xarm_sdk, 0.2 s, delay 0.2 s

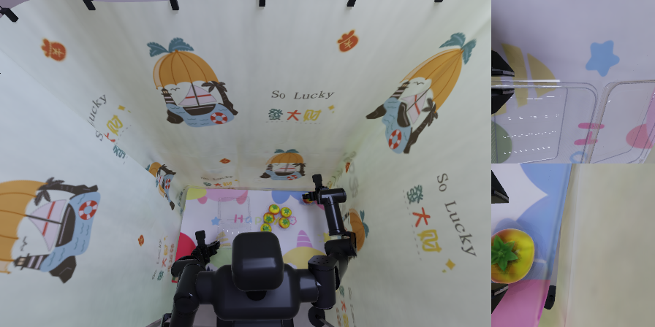R 475 -386 86, 27 17 -95, 11 -98 -14, 81. L 200 218 52, 43 -36 -82, 2 -91 41, 12. Camera 55 16 1454, 44 1 -90, -3 -100 -2
right.set_servo_cartesian([474.9, -386.1, 85.8, -171.6, -16.6, 3.8])
right.set_gripper_position(638)
left.set_servo_cartesian([200.4, 218.0, 51.6, 153.3, -22.8, 12.4])
left.set_gripper_position(94)

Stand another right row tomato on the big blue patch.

right.set_servo_cartesian([409.0, -322.9, 103.3, -174.7, -23.7, 4.7])
right.set_gripper_position(634)
left.set_servo_cartesian([200.2, 217.9, 51.7, 153.3, -22.8, 12.4])
left.set_gripper_position(23)
